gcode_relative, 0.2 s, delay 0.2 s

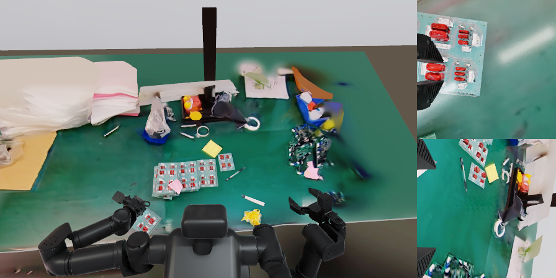R 269 -450 275, 76 31 -58, 38 -92 0, 108. L 246 375 51, 7 12 -99, 88 -47 0, 27. Camera -97 -28 1357, 53 1 -85, 0 -100 -1

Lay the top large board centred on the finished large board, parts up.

T2 G91 G1 X0.6 Y0.5 Z-2.5 A0.0 B0.0 C0.0 S10.1
